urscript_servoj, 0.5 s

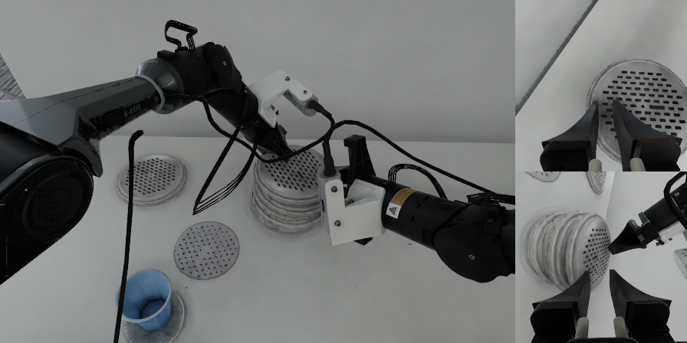R joints 33 91 -36 -1 -23 -90, 354 -76 145, 76 47 -44, 37 23 90, 25. L joints -24 122 -105 -30 50 47, 454 -2 127, 28 -51 -81, -86 -50 2, 16. Camera 23 48 496, 70 -3 -71, -1 -100 3
servoj([0.5707, 1.5857, -0.6276, -0.0147, -0.4020, -1.5689]) # right
rq_move(185) # right
servoj([-0.4160, 2.1292, -1.8294, -0.5238, 0.8710, 0.8207]) # left
rq_move(211) # left

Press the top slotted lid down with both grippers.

servoj([0.4411, 1.4952, -0.6241, -0.0048, -0.4879, -1.5825]) # right
rq_move(183) # right
servoj([-0.2811, 2.0098, -1.8104, -0.5401, 0.8175, 0.8456]) # left
rq_move(209) # left
